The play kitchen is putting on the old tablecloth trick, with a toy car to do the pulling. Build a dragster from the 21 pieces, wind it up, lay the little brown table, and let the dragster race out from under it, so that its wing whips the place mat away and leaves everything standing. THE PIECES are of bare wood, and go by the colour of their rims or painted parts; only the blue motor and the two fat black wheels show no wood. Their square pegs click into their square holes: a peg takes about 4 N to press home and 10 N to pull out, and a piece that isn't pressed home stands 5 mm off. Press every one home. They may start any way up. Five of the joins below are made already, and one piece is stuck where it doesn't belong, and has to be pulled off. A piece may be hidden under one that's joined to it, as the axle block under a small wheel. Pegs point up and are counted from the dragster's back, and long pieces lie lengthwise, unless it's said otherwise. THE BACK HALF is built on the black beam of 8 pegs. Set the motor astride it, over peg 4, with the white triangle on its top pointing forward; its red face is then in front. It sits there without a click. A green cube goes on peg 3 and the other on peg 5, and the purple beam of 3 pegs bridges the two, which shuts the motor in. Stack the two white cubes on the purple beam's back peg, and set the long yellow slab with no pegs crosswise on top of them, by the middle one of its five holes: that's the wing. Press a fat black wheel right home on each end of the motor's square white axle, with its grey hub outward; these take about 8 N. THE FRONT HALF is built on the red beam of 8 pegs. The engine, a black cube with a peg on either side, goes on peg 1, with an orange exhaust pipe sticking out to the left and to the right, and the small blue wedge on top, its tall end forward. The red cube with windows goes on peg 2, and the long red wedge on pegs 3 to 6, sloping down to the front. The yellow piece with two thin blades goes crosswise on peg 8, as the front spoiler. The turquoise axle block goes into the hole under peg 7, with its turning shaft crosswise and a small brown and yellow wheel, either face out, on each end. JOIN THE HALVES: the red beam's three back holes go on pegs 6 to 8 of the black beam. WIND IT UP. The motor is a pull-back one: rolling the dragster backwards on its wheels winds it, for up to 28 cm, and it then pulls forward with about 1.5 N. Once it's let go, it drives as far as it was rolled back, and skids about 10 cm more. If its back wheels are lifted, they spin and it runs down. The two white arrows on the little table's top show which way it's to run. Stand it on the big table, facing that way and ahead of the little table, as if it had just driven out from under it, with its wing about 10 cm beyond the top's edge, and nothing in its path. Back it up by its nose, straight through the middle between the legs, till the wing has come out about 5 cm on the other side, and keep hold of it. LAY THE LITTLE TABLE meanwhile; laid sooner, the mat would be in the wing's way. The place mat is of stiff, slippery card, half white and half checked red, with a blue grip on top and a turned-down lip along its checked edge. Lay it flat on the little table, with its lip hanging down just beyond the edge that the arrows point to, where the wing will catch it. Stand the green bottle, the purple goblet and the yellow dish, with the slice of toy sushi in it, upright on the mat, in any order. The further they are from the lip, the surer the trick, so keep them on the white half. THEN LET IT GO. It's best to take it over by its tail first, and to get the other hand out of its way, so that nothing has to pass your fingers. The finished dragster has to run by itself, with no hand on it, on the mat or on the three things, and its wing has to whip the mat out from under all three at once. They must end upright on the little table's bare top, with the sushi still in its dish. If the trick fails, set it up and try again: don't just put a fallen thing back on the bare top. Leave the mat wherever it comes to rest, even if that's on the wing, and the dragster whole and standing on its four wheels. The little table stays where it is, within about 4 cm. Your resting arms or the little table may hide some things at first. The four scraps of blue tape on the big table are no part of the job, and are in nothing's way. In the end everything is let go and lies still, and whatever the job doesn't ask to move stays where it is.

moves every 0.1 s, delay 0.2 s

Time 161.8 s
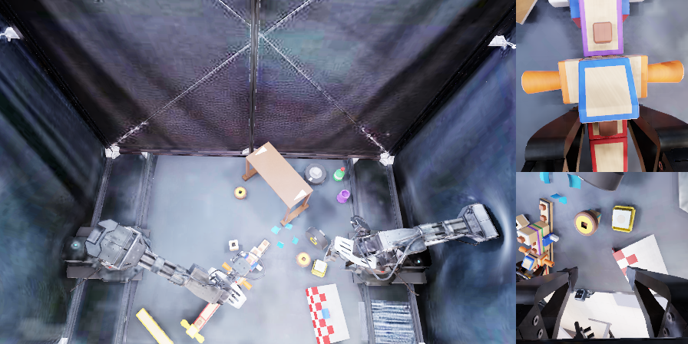C565 R574766299457589486412463531057 L491800283517596521579500439031

hold
hold
hold
hold
